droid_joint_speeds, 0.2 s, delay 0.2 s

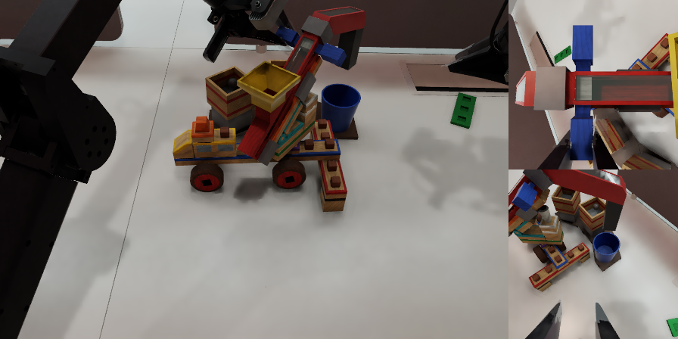R joints -7 89 84 -51 -43 -47, 391 -230 231, 45 64 -62, 81 -58 -2, 26. L joints -22 145 166 -82 41 107, 462 -6 222, 6 -76 -65, -63 48 -61, 16. Camera -74 40 533, 68 -2 -74, 0 -100 2

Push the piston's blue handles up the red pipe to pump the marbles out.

[0.00, 0.00, 0.00, 0.00, 0.00, 0.00, 0.69, 0.00, 0.00, 0.00, 0.01, 0.00, 0.00, 1.00]
